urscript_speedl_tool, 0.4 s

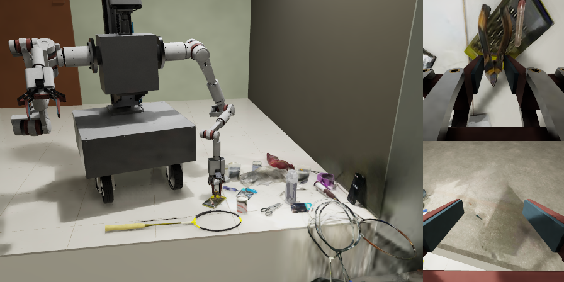R -527 333 1127, 30 64 -71, -92 -1 -39, 78. L 27 933 1772, 0 100 0, -98 0 -21, 29. Base. Camera 977, 0 34 94, 100 0 0

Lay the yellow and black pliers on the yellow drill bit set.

speedl(in_tool([0.000, 0.000, 0.000, 0.00, 0.00, 0.00]), a=5) # right
rq_move(0) # right
speedl(in_tool([0.004, 0.001, 0.032, 0.00, 0.00, 0.00]), a=5) # left
rq_move(222) # left
set_base([0.000, 0.000, 0.000])
